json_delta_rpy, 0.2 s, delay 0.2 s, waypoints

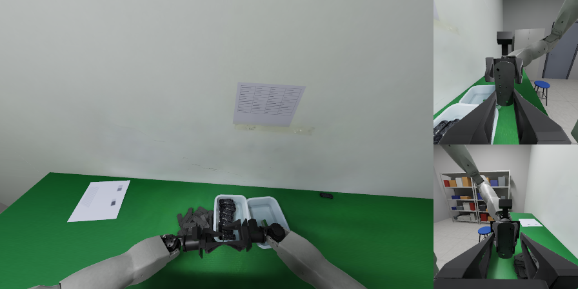R 365 13 330, -6 99 11, 100 6 0, 51. L 362 28 300, 7 -99 13, -100 -7 1, 30. Base. Camera 155 60 985, 76 -1 -65, 0 -100 2

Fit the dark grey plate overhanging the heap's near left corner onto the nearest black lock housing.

{"right": {"position": {"x": 1.0, "y": 2.6, "z": 1.1}, "grip": 0.40}, "left": {"position": {"x": 0.3, "y": 0.3, "z": 0.2}, "grip": 0.25}, "base": {"forward": -0.5, "left": 0.2, "turn_left": 0.0}}
